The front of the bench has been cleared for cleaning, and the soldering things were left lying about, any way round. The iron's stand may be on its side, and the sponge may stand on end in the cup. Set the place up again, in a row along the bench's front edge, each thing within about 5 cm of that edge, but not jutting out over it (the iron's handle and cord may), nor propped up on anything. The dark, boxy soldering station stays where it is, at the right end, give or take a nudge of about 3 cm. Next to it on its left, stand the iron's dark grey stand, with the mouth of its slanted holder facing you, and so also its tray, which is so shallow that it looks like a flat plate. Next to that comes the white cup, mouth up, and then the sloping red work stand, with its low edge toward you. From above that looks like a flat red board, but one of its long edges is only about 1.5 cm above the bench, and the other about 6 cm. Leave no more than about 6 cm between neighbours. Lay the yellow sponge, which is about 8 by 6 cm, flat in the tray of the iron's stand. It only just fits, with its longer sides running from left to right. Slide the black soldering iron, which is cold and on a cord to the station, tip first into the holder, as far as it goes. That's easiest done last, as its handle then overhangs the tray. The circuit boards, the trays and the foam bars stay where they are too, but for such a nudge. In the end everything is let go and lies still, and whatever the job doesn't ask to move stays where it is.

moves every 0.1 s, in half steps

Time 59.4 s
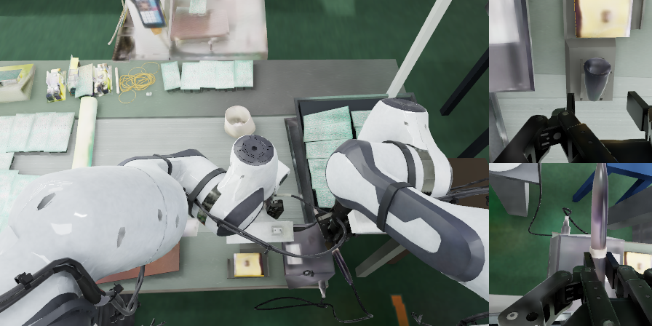C561 R547691300483591462403478489017e585576222 L505713327501600498400501494056e446575257

R416524476493504487490 L470486623482482496500
R414526476493506487490 L475492626482482496500
R412528474492506485490 L482490625482482496500
R412528474491504487490 L479488626481480494500
R412528474491504487490 L475492630481480494488
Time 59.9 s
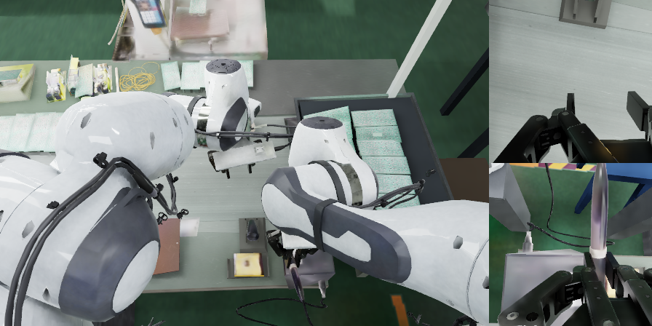C561 R525698292494589456401490494017e581574234 L497711360507598484403503475054e454582277

R414530474492506485490 L477494628481482494488
R422530477493506487490 L479494628481482494491
R432530482493504487490 L479492630481480494500
R459524489495504491490 L477492630481480494500
R472518495497502494490 L479492626482482496500
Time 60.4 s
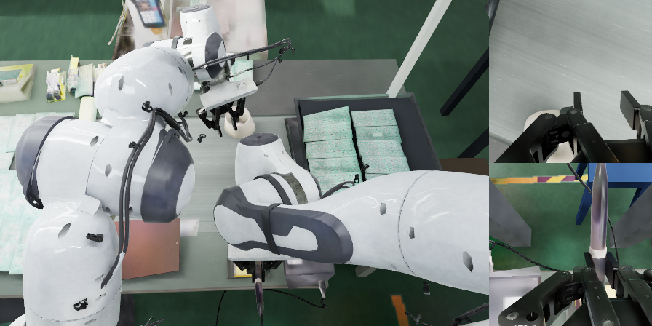C561 R508705287501587450400500498017e575575252 L489710394516594470410502457044e457602303

R492508499 L491494575488490497500
L497494560490492497500
L494490566490488497500
L488492569490490497500
L490500549492494497500
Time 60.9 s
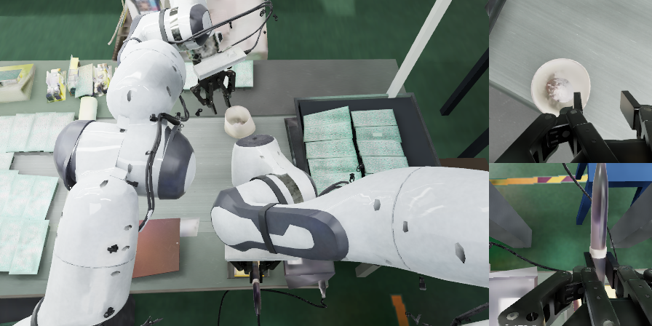C561 R507706287501587450400501498017e575575253 L485710410521591464414500449044e454624318

L506494519
L510488503
L502494496
hold
hold
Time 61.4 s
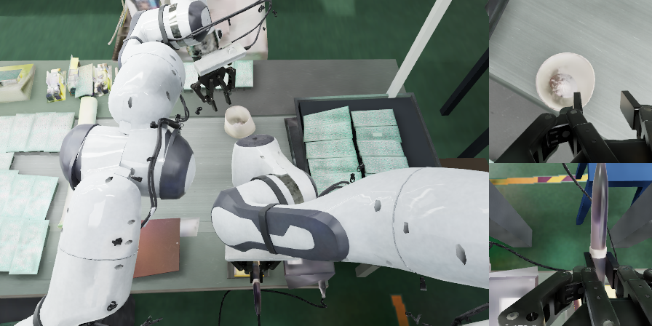C561 R508706287501587450400501498017e575575253 L486710413522591464415500448044e453629321

L504498498
hold
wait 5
R500502504
R499502506
R499506510
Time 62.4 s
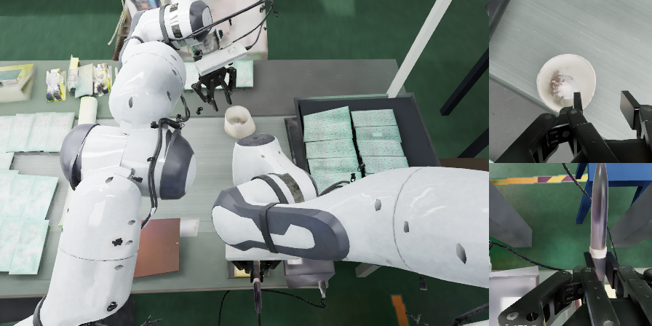C561 R508706287501587450400501499017e575575254 L486710413522591464414500448044e453629321

R498508514
R498510516
R498508516
R496508514
R498508514
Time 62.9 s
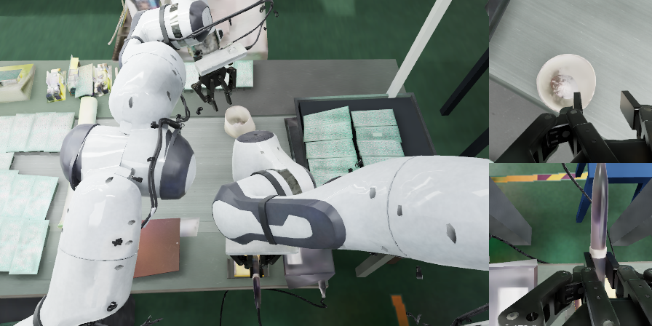C561 R508708290501587450400500498017e574576257 L486710413522591464414500448044e453629321

R498508516
R498508516
R498508516
R498510514
R498508516
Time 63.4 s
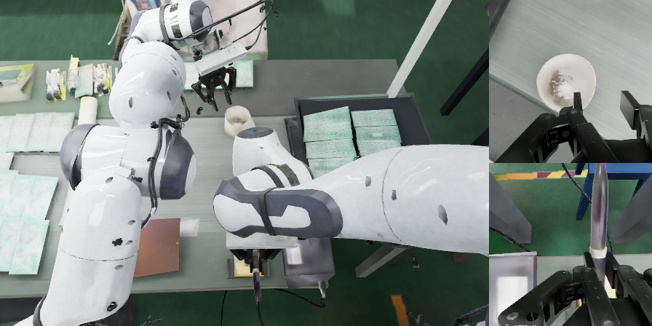C561 R508709293501587450400500498017e574576261 L486710413522591464414500448044e453629321

R498508516
R498508516
R498510514
R498510514
R498508516
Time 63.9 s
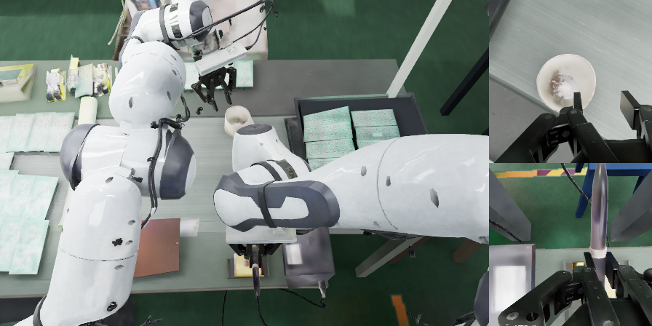C561 R508711297501587450400500498017e573577265 L486710413522591464414500448044e453629321

R498508516
R498508514
R498510514
R498510516
R498510516
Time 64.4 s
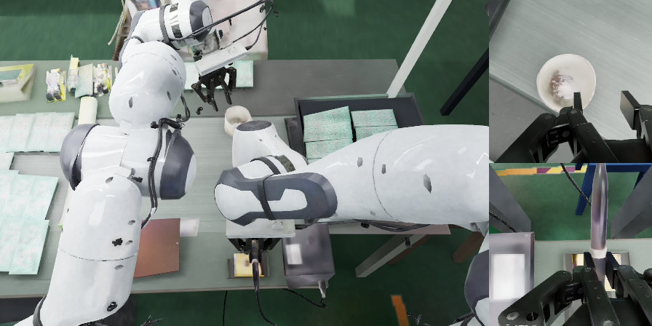C561 R507713300501587450400500498017e573578268 L486710413522591464414500448044e453629321

R498510516
R498508516
R498508514
R498508514
R500510514
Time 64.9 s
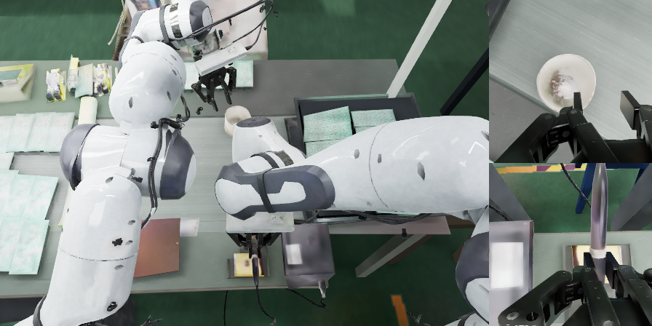C561 R507714303501587450400500498017e573580272 L486710413522591464414500448044e453629321

R498510516
R498510516
R498510516
R498510514
R498510514
